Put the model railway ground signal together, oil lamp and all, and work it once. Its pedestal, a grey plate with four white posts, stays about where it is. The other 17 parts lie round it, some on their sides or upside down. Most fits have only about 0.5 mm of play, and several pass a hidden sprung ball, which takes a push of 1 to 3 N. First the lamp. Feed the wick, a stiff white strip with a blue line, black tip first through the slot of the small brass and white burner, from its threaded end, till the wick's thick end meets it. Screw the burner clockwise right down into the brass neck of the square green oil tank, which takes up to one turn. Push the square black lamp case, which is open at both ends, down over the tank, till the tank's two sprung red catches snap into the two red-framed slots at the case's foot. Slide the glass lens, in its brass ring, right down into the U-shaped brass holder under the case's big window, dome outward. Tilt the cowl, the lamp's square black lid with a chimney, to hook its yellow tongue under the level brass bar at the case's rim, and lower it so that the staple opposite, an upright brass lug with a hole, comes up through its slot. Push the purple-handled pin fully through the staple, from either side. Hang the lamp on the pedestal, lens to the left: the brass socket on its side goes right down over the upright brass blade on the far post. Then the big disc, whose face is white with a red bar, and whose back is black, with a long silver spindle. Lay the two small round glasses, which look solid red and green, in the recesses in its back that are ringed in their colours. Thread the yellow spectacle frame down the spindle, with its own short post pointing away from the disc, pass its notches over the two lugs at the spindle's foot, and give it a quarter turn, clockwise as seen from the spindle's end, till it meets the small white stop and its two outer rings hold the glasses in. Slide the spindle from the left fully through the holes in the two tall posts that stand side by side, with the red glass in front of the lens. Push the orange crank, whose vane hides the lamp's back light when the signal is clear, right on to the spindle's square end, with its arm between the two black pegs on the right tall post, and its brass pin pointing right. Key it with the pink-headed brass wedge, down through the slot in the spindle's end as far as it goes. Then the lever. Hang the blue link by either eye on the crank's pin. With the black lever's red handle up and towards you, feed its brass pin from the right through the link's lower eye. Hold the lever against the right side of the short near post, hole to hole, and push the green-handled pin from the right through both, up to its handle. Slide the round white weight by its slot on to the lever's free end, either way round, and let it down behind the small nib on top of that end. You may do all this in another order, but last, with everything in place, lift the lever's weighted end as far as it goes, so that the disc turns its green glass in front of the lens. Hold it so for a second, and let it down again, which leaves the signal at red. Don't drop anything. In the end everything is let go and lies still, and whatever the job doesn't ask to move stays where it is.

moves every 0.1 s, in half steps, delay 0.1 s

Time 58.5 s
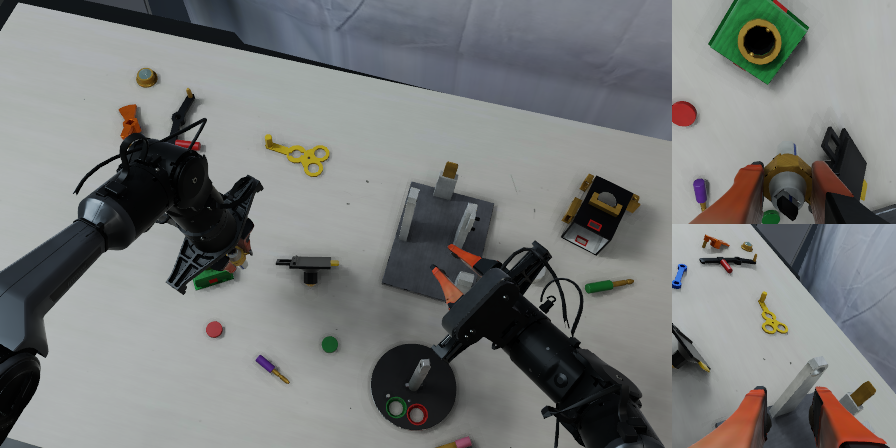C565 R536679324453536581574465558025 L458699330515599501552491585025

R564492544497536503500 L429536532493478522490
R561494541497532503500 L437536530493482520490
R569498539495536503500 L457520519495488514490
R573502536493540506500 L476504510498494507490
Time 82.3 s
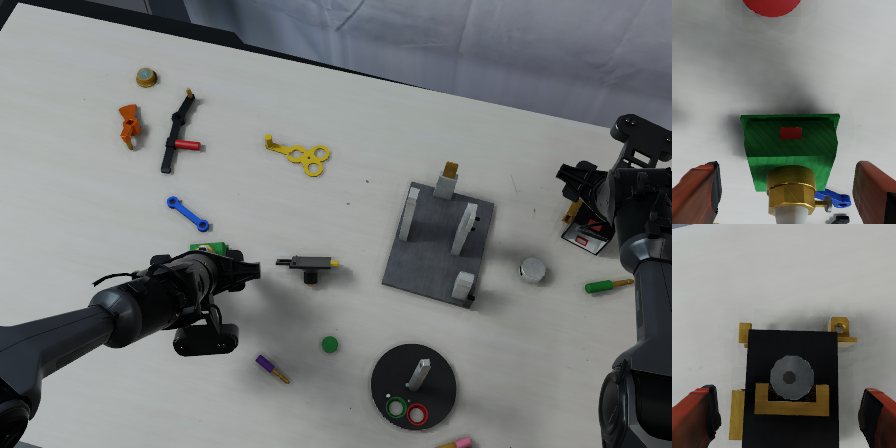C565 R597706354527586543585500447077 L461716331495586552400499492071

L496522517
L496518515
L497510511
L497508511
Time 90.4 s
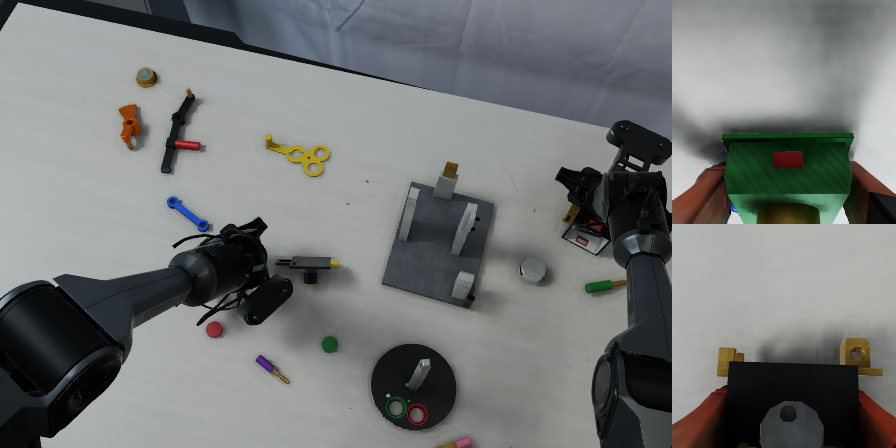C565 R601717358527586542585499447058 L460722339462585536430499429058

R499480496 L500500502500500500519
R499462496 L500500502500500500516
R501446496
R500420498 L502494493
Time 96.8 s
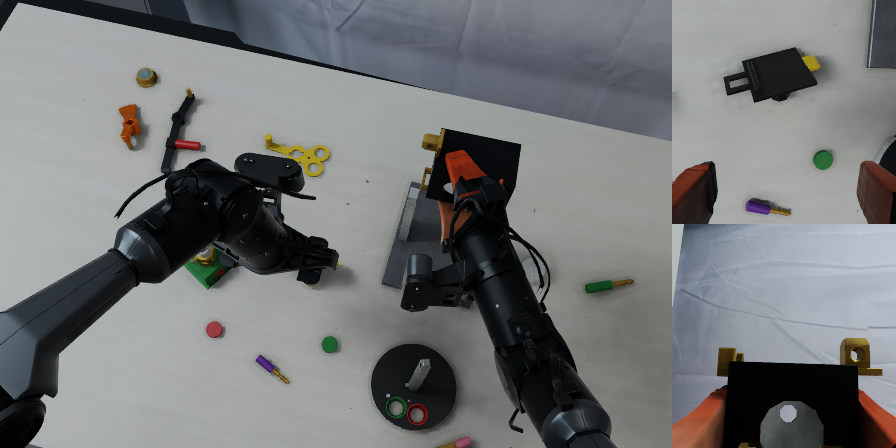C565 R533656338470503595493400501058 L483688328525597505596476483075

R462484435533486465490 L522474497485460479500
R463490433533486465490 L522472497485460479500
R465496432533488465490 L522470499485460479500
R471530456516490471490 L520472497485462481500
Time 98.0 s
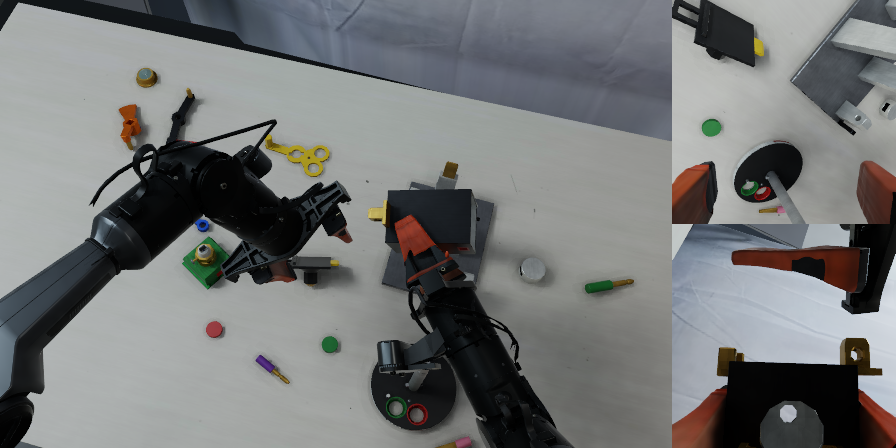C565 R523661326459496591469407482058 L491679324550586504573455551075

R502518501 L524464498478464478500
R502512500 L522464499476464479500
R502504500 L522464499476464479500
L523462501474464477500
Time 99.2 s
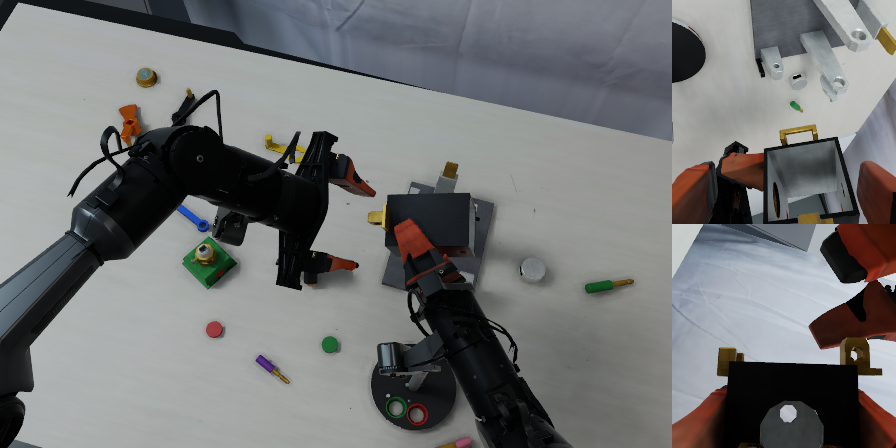C565 R523663326459498591468407484058 L504665321572569507517473595075

L518490500487488491500
L520494499490490492500
L522498499490492492500
L522500499488492493500
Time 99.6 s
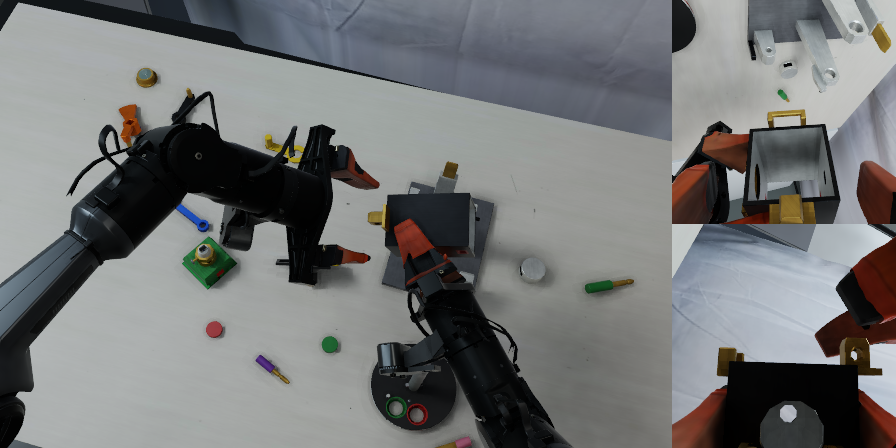C565 R523663326459498591468407484058 L506663321575566509510476597075

L522504497488494495500
L516508496491498498500
L511508495
L509508496
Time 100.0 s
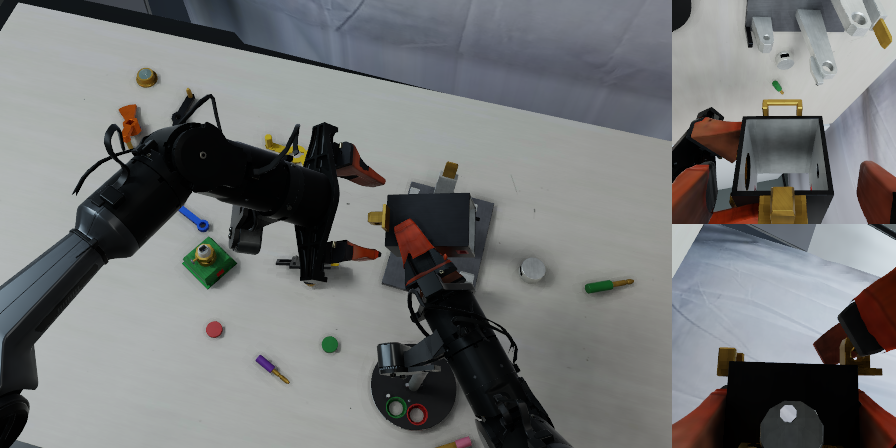C565 R523663326459498591468407484058 L508662321576564509506480598075

L507508494
L507510494
L506510492
L505508495
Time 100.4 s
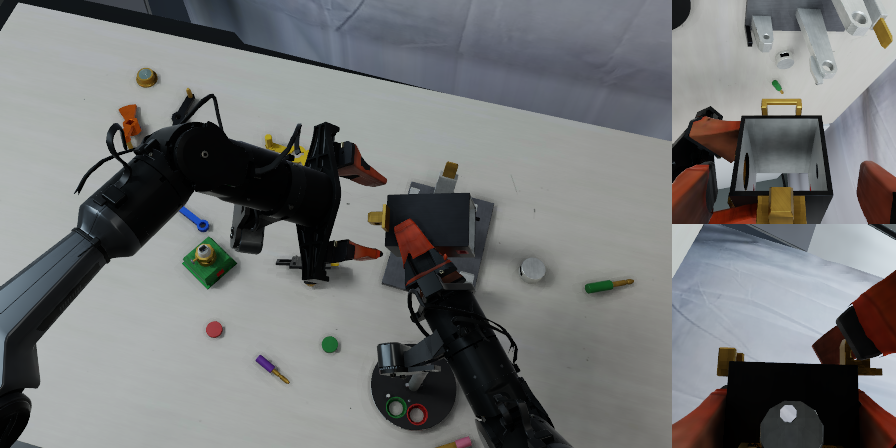C565 R523663326459498591468407484058 L509663321576564508506481598075

L503504495
L501502498
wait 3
L514514499502500500496
L525524500
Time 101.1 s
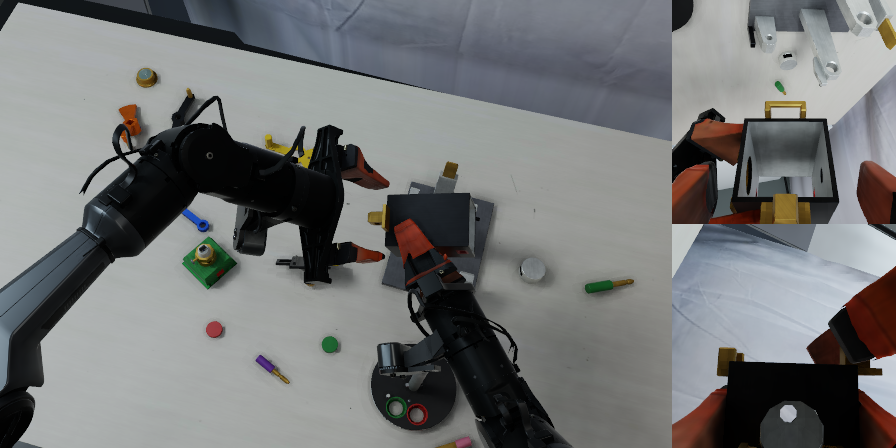C565 R523663326459498591468407484058 L510664321576564507507481598074

L523524503
L522526505
L520524507
L518522508
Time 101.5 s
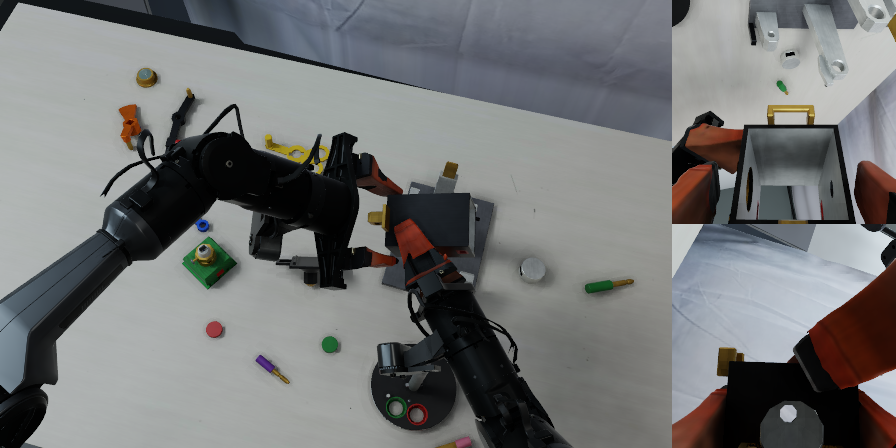C565 R523663326459498591468407484058 L515668320576564507507481598073

L516518506
L510508508
L510506508
L510506508
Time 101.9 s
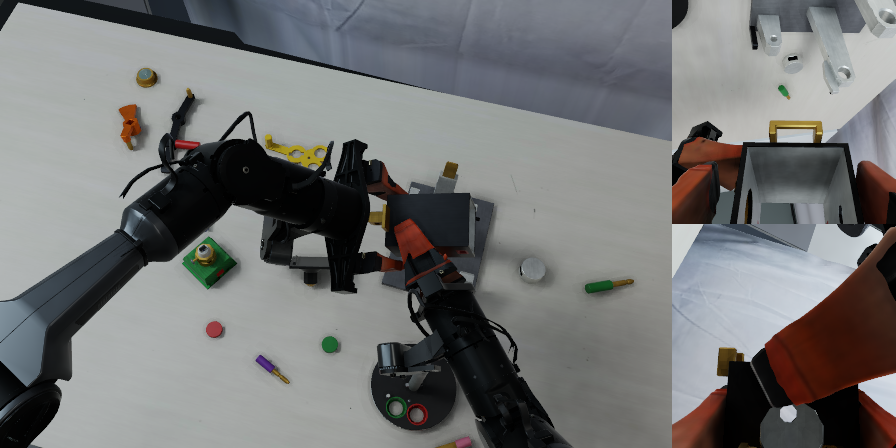C565 R523663326459498591468407484058 L516670320576565507507482598073

L512508507
L512506507
L510504508
L506502507
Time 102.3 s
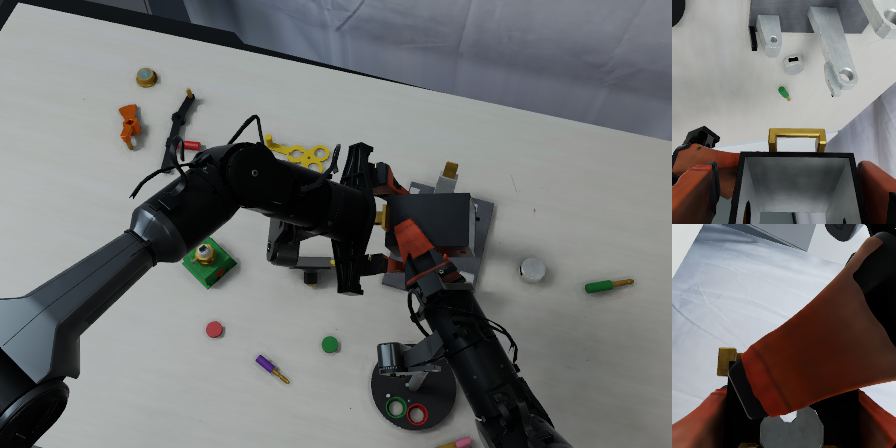C565 R523663326459498591468407484058 L518672321576565507507482598073

L504500507
L502498508
L501498506
L501498506
L501498506
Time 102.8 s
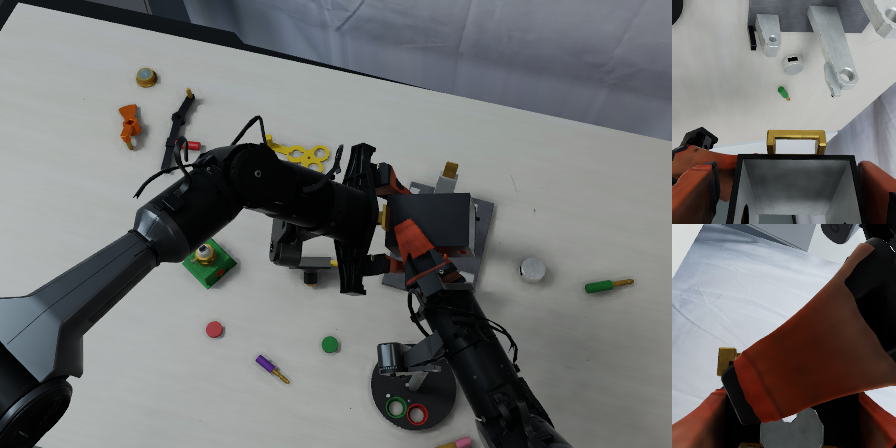C565 R523663326459498591468407484058 L518672321576565507507482598073

L499498506
hold
hold
L500500502500500498460
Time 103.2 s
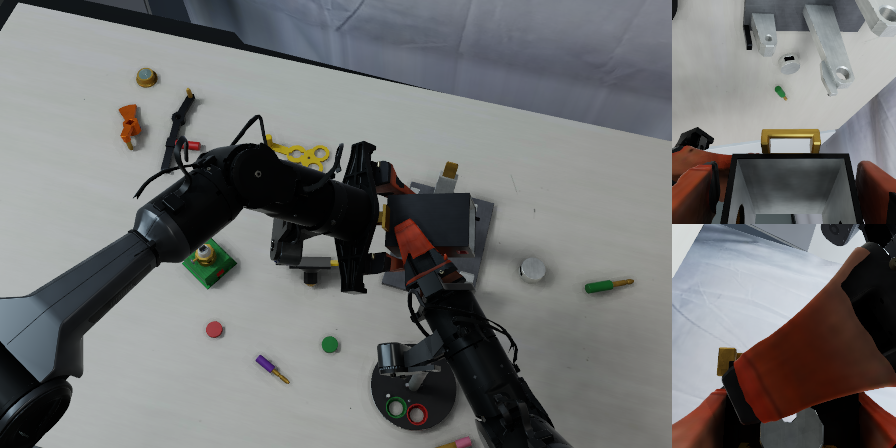C565 R523663326459498591468407484058 L519672321576564508507480598073

L500500500500500498460
L500500500500500500460
L498500499500500500460
L498500499500500500460
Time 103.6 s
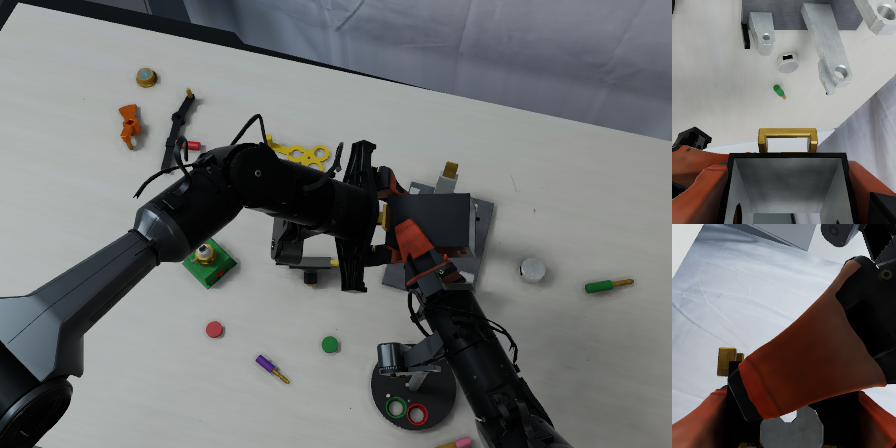C565 R523663326459498591468407484058 L519672322576564508506480598058

hold
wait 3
R498500500500500500514
R498500500500500500512 L500498500
R500500500500500500510
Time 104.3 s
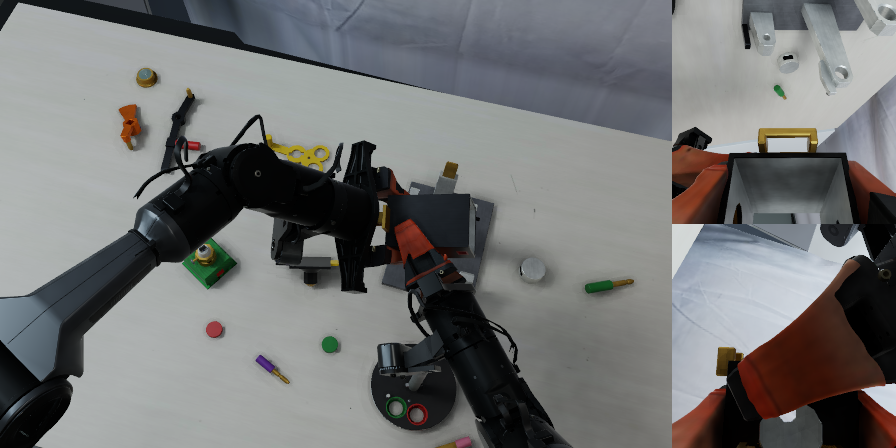C565 R523662326459497591468407483068 L518672321576564508507481598058

R500504502 L502494501
R506504490 L500494502
R511504479 L500494502
R516506463 L500494502
R519506452 L501494504
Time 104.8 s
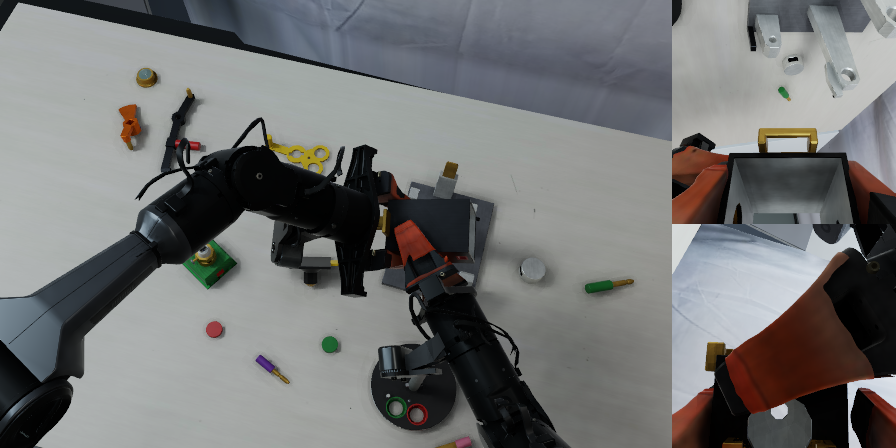C565 R524662324459497591468407483069 L519673320576565506508481598058

R529500440 L483502523509496504490
R534496430502500500500 L467510541519494510490
R534470438511502502500 L449520560529490516490
R533450451517504502500 L435526571533490519490
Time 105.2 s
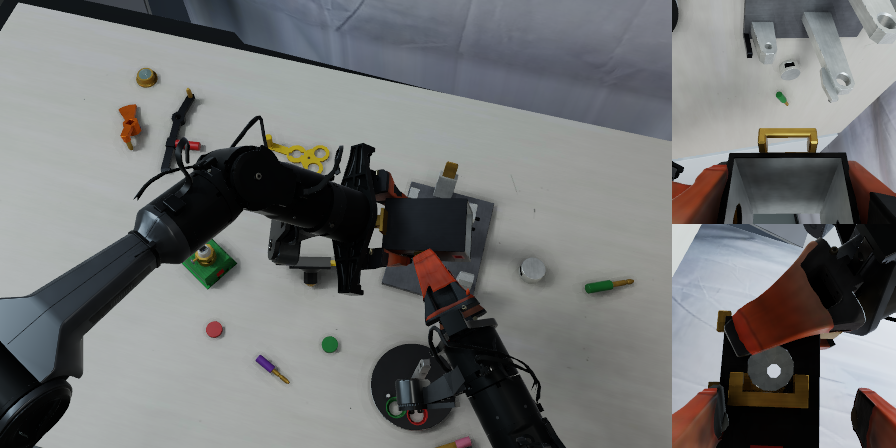C565 R530657313460491591470407478069 L514676326572568514507474596058

R527460469513504501500 L446514558529492516490
R525458484512504499500 L452504549528494514490
R523452494512506499500 L452498547530494513490
R525442500515508501500 L450498547530496515490
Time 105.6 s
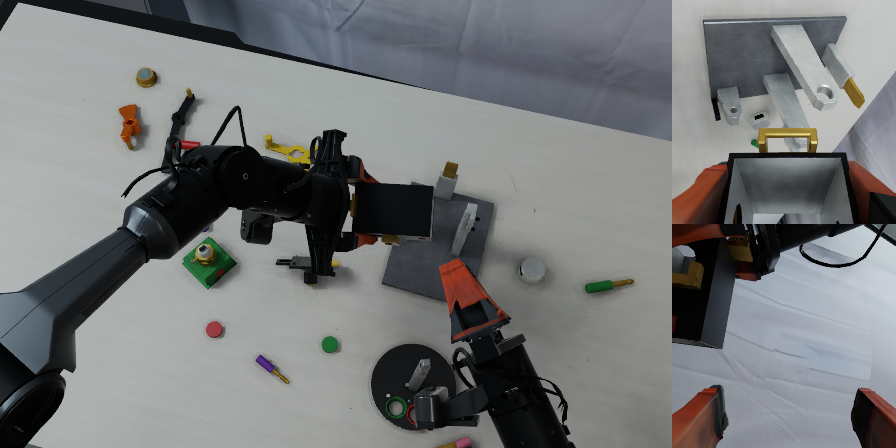C565 R533645310463479590471410467069 L505680334564572525508461592058

R530436511516510500500 L444496551532496515490
R535438518515514501500 L444494551533496517490
R539442524513514501500 L444492549533498517490
R545448532510518500500 L446490548533498517490
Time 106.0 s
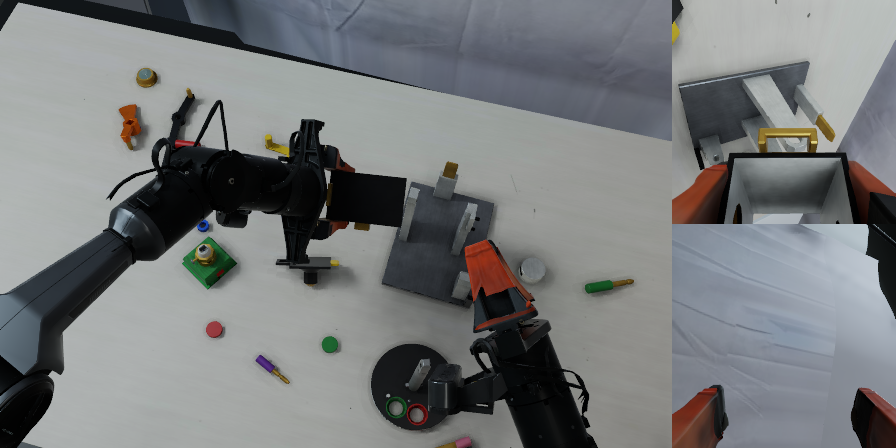C565 R538631311468466588472414457069 L496683342556574536512449585058

R553454539506520501500 L443488547533500517490
R556460544504522501500 L445486544531500517490
R555502557494520499500 L445482544533500519490
R554542569481520498500 L443480545536502520490
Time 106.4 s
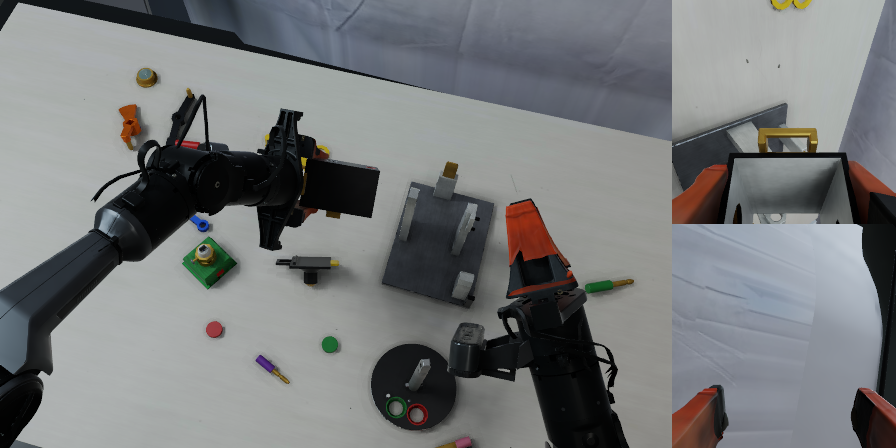C565 R545621317477459588469417453069 L487684349549574546519440578058

R546568571475518498500 L448480541533502517490
R533558550479512497500 L443478545536504520490
R522544530485508497500 L439474546539504524490
R512532518489506498500 L453474536531504517490
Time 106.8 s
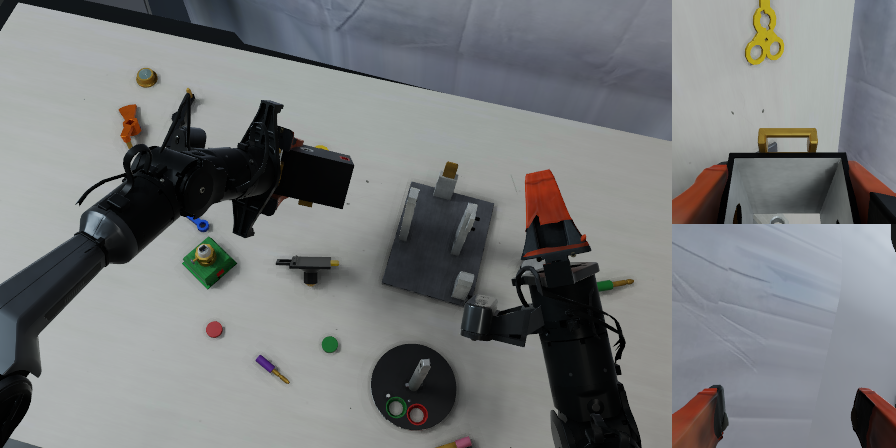C565 R549626323481464591467415460069 L479684354542573554527433569058

R510530514489504498500 L459472533531506517490
R510528514489504498500 L461470528529506516490
R507528513489504497500 L465470525529506516490
R507524511491504498500 L472470521524506513490
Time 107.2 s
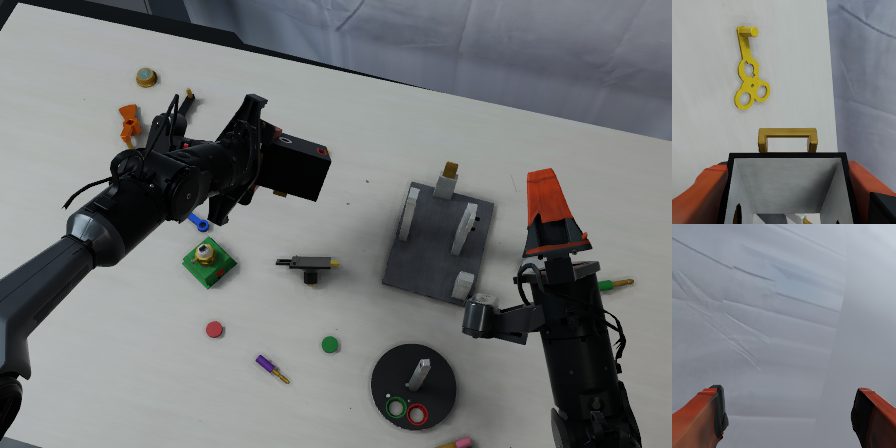C565 R550627324482466592467414462069 L472683359537570561536429560058

R506516507493502498500 L476470520523506511490
R503510505 L480470517521506509490
R502506501 L481472515521506509490
L483472514520506507490
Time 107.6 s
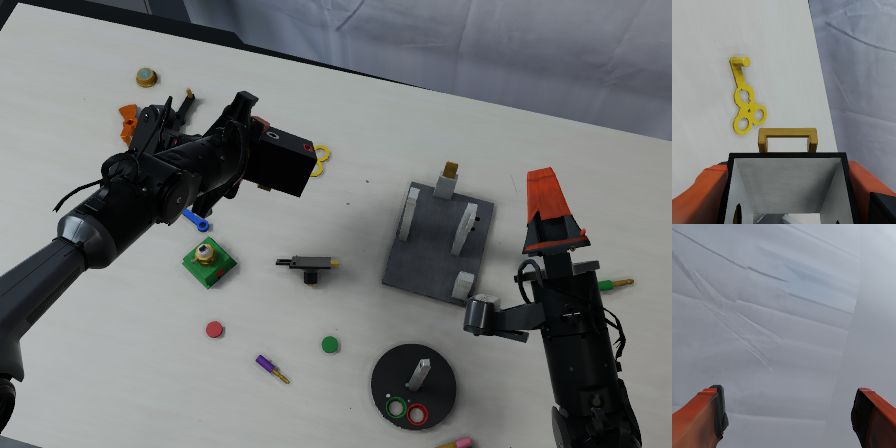C565 R551630325483469593465413465069 L468682361534568565542427554058

L485470514520506507490
L483470514520506507490
L487470513518504506490
L492472510515504504490
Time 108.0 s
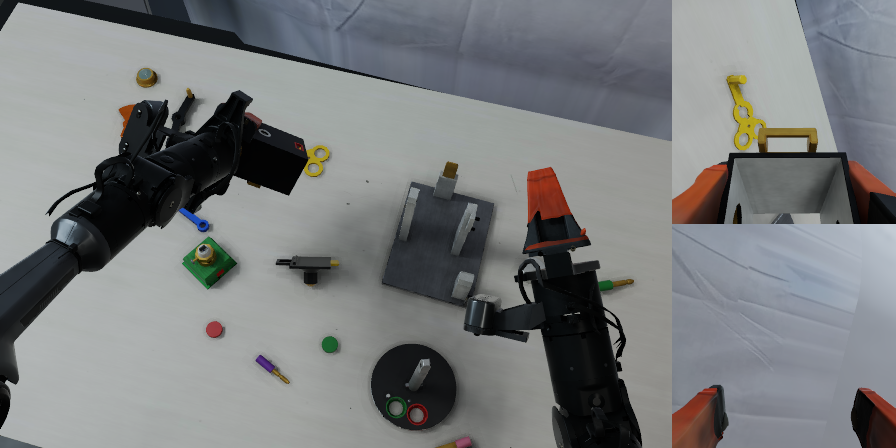C565 R551630325483469593465413465069 L465681363533566568547426549058

L498474507513502501490
L499476506510502500490
L501476506510500498490
L501476506510500498490
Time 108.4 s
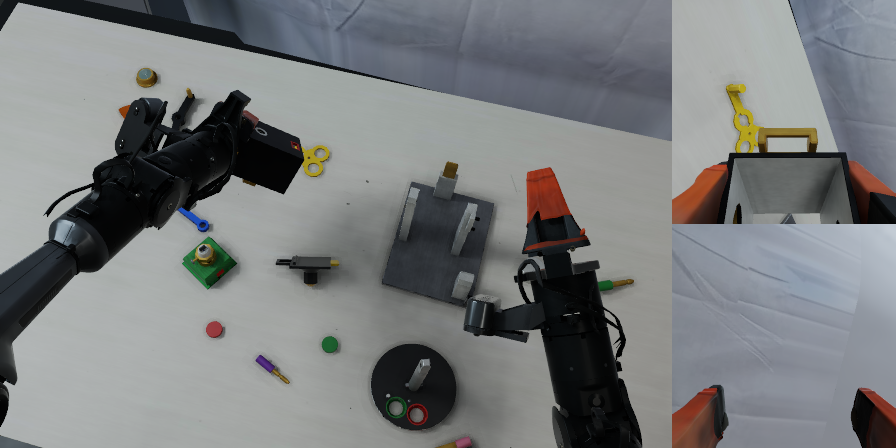C565 R551630325482469593465413465069 L464680364532565569548426547058

L501478504508502498490
L502486501
L500494502
L500500500
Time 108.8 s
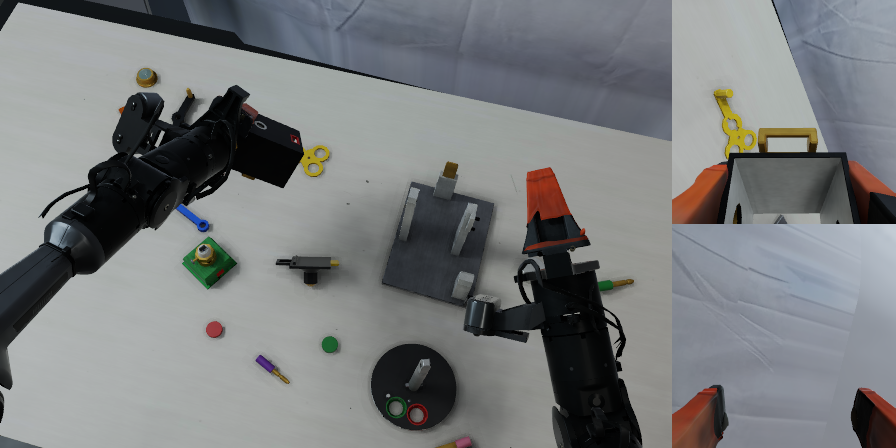C565 R551630325482469593466413465069 L464678364533562571549425544058

R500498500 L483496508508504508490
L466490514519508520490
L457486517527514528490
L455484517530516532490
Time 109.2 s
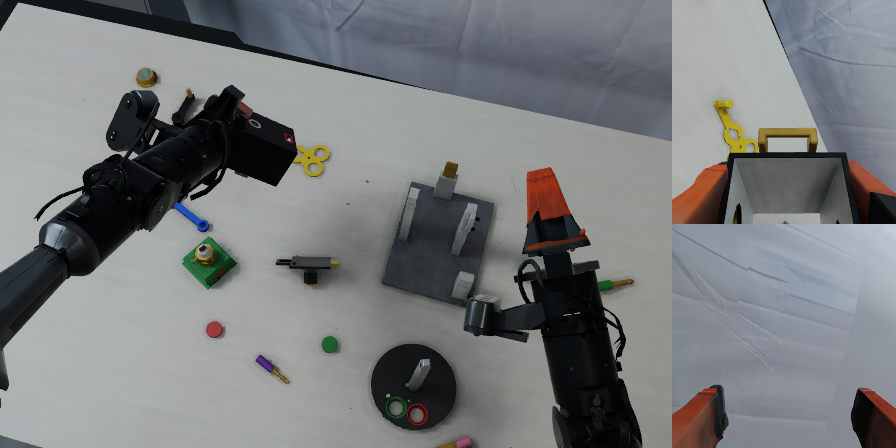C565 R551630325482469593466413465069 L459676367531559575557426534058

L460482514531520534490
L465484508529522534490
L470484505529524536490
L476486502527524537490
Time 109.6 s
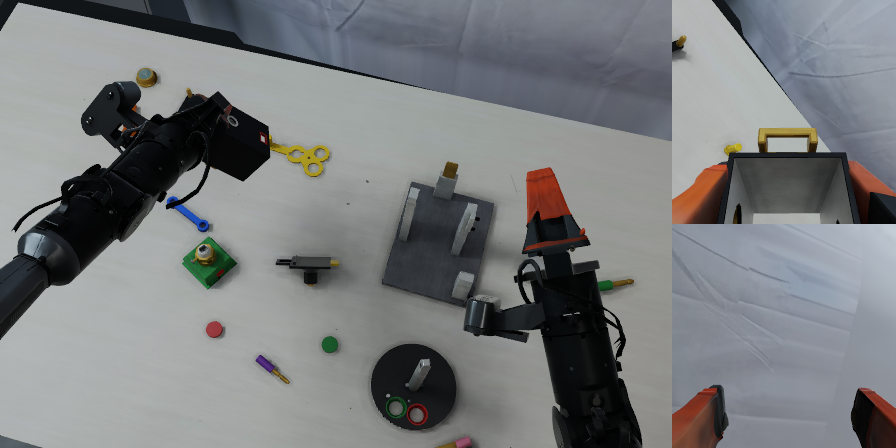C565 R551630325482469594466413465069 L453673369530552580571432518058

L481488496525526535490
L486492491525528535490
L488496486523528534490
L492500483520530532490
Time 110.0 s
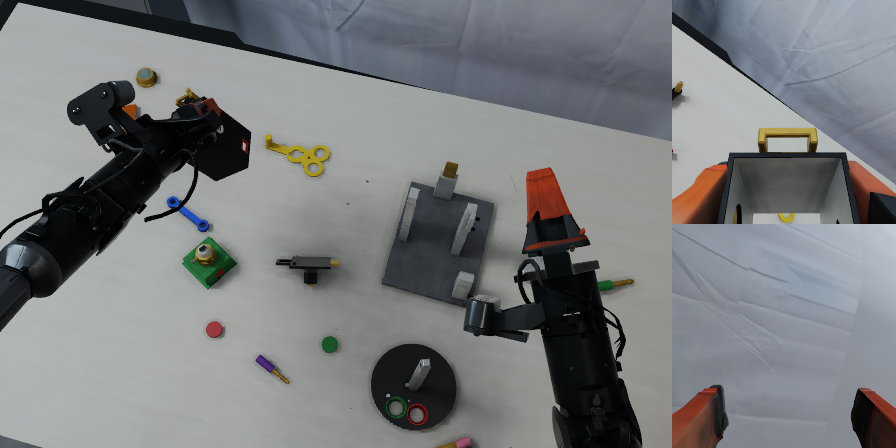C565 R551630325482469594466413465069 L450670369534546582585447495058

L495504481520530532490
L496506476518530533490
L499512471516532533490
L501516469516532533490
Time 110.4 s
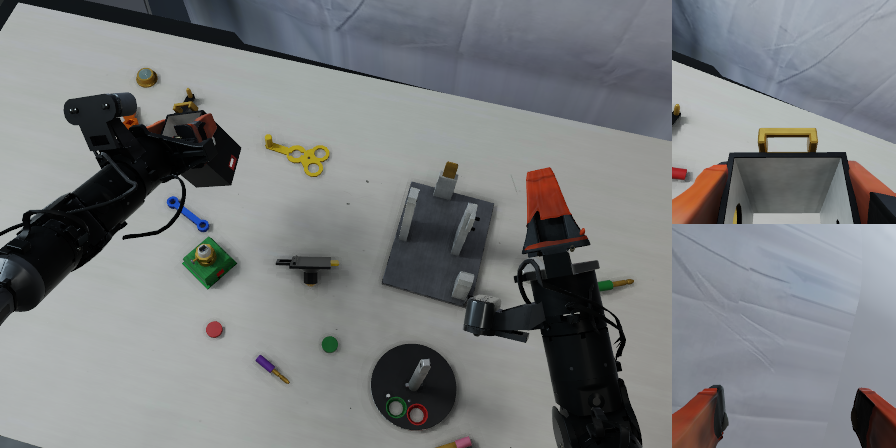C565 R551630325482469594466413465069 L449670366541544580589463474058

L505524462514536532490
L506528457514536532490
L507532453511536530490
L508536449509536531490
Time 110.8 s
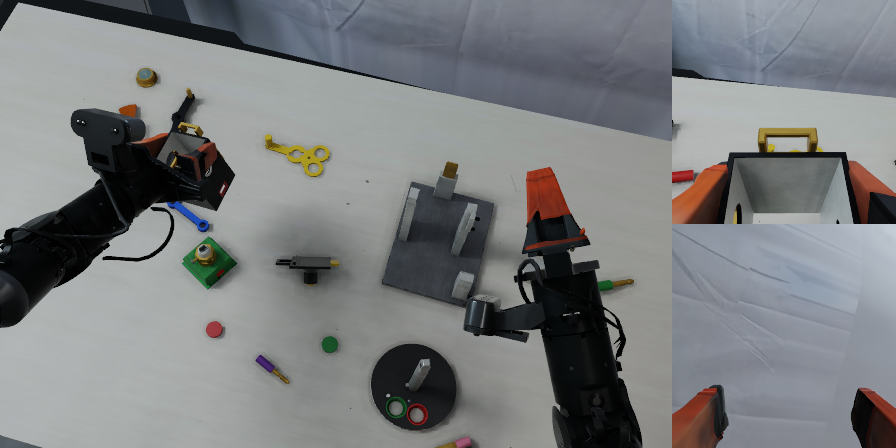C565 R551630325482469593466413465069 L452673359550546573586480453058

L508540447507536527490
L506542449506534523490
L504536458505526519490
L503534468503520514490
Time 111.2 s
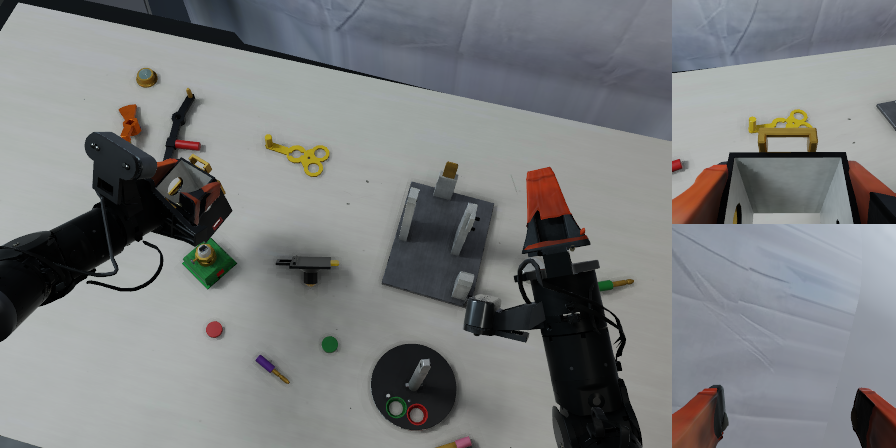C565 R551630325482469593466413465069 L454677352558549565578490438058

L501530477503514512490
L500528482502510508490
L499528486500508508490
L497528488499506506490
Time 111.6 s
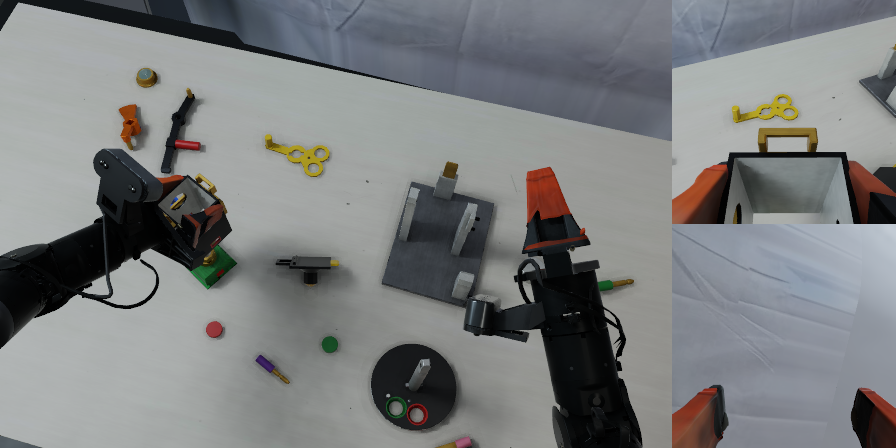C565 R551630325482469593466413465069 L455680348561550561573496431058

L496528491497504505490
L498530490497504505490
L498530490495504505490
L496530493495504505490
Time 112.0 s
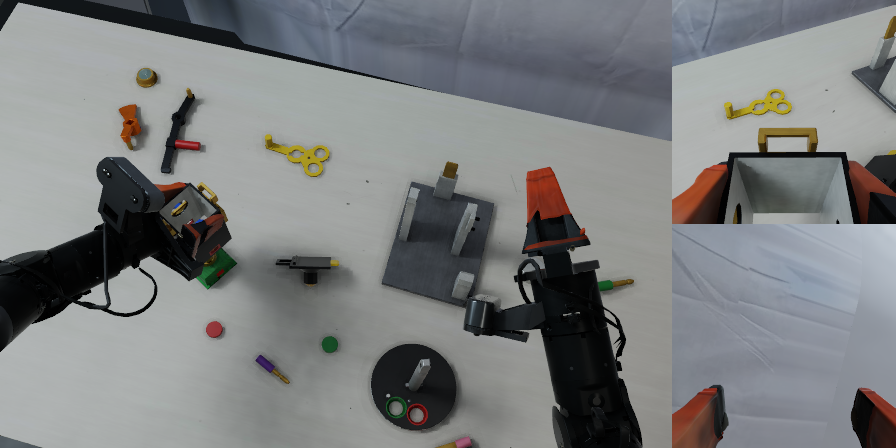C565 R551630325482469593466413465069 L456681346562551560570498429058

L495526497
L496522499
L496520501
L496520501
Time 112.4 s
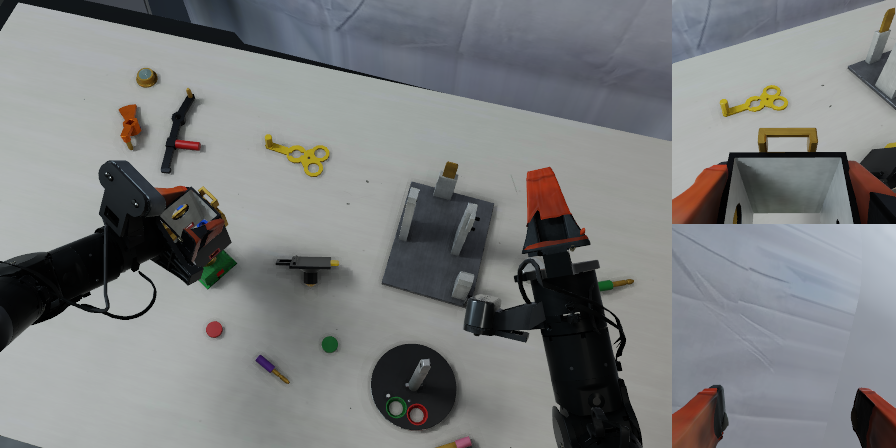C565 R551630325482469593466413465069 L456682346563551559570498428058

L496516501
L496510501
L496506501
L496504501
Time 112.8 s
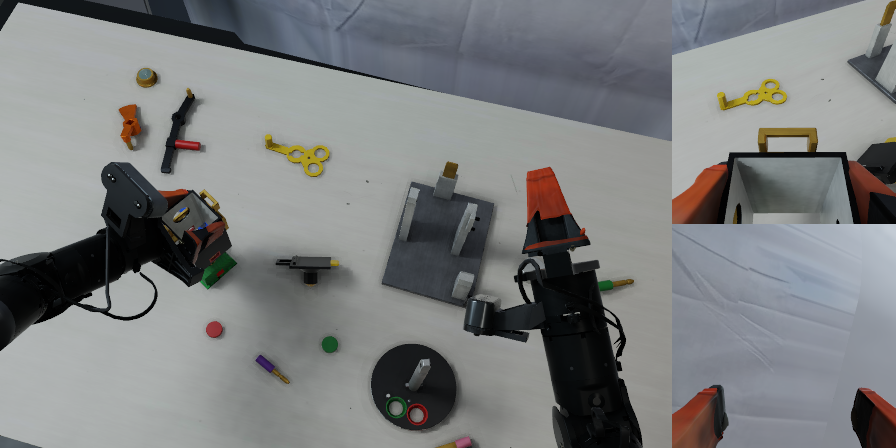C565 R551630325482469593466413465069 L456684346562553558570497428058

hold
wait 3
R508506506496502509500
R514512515490502517500
R524522523482504529500
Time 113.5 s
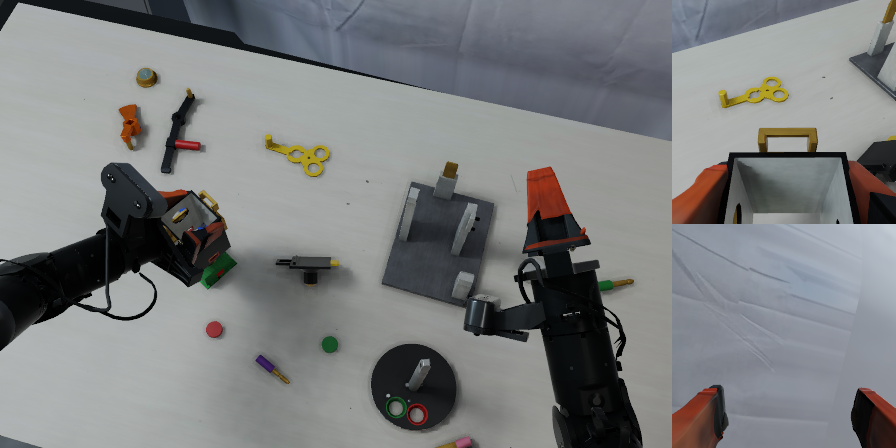C565 R551630325483470594468412466069 L455684346562553558570497428058

R532532531478504538500
R535540535475506543500
R538546536473508543500
R537550534474508545500
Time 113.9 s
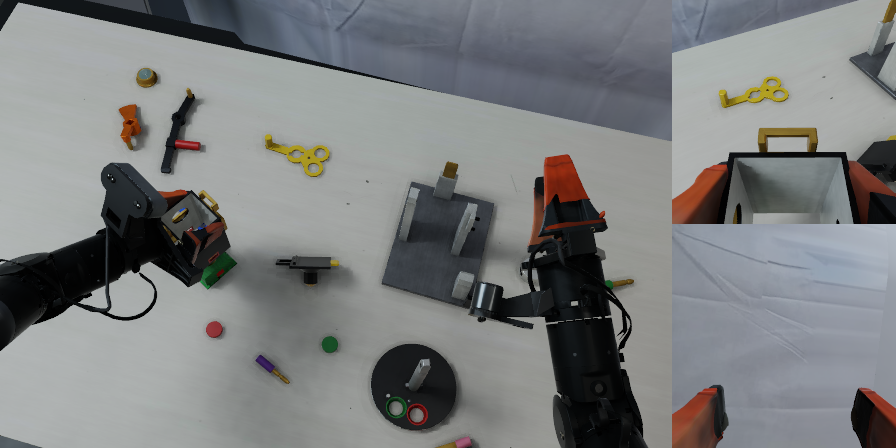C565 R557635330492479598489403479069 L455684346562553558570497428058

R537550532474508545500
R534552529476508547500
R533552527476510547500
R533552525476510547500
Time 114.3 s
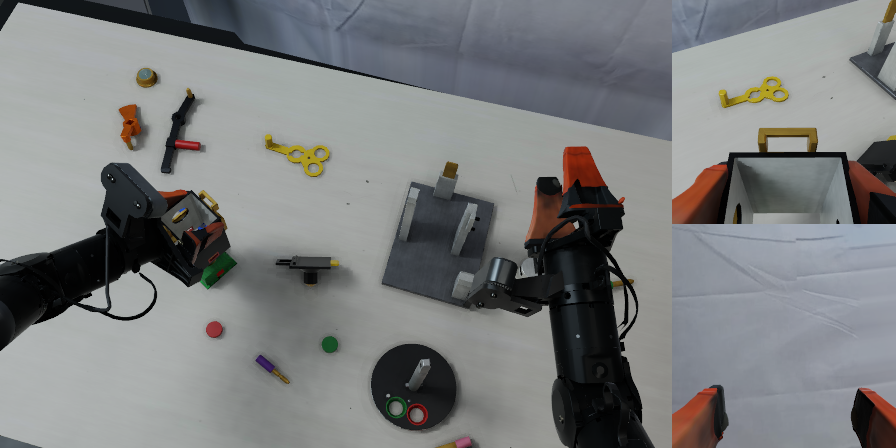C565 R561641333499489599510401489069 L455684346562553558570497428058

R530552524476510547500
R526552523478510546500
R526552521478510546500
R525554519480512546500
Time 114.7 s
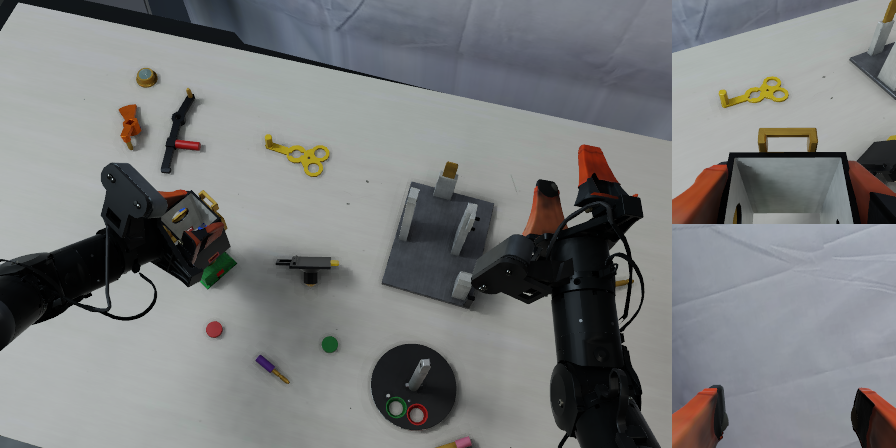C565 R564648336505501600534406499069 L455684346562553558570497428058

R523554517480512546500
R520554516480512546500
R518554514481512548500
R515554513481512548500
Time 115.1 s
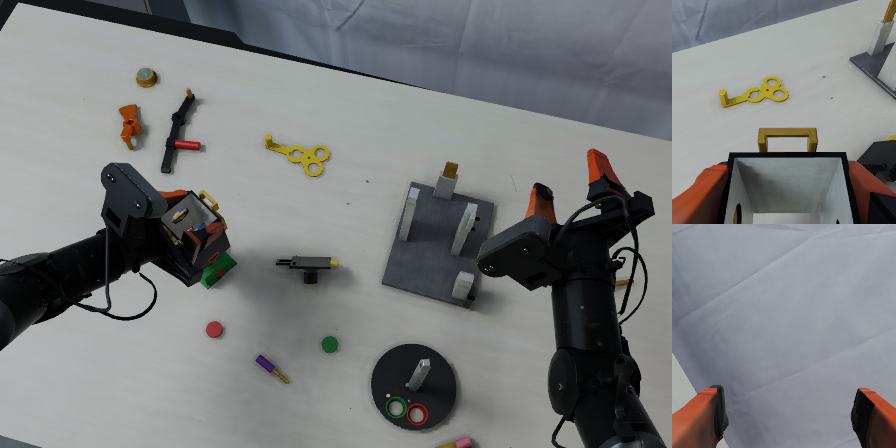C565 R566655338509512599557418505069 L455684346562553558570497428058

R515554511481512548500
R513554509481514548500
R510552508480514546500
R508552506482514545500
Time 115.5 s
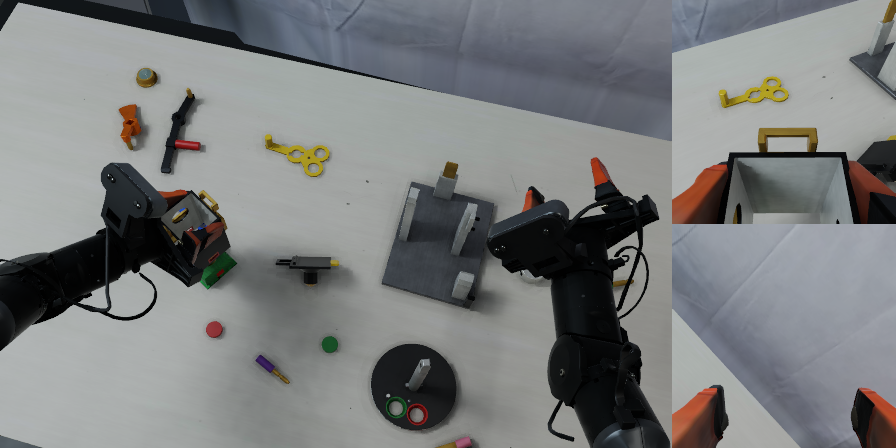C565 R567663339511525596578438507069 L455684346562553558570497428058

R504552507482514545500
R501552506483514547500
R501552504483516547500
R499552502482516545500
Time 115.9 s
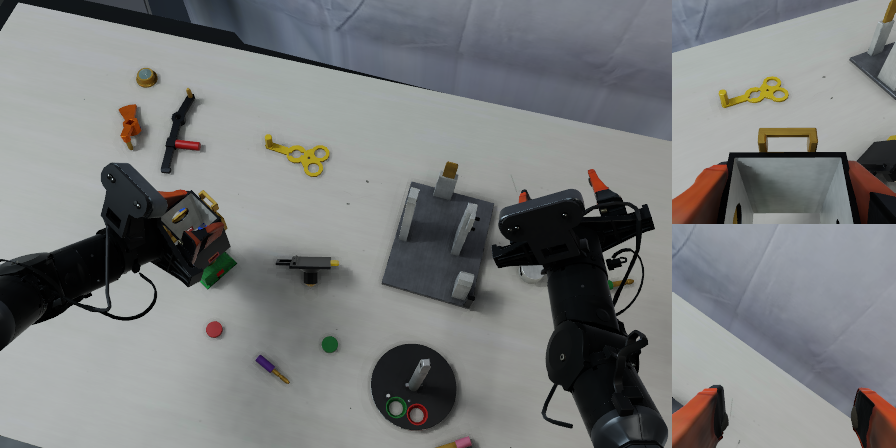C565 R566669339511536593592460505069 L455684346562553558570497428058

R497550503482516545500
R499538502487510532500
R496536501488510528500
R496534501488510526500
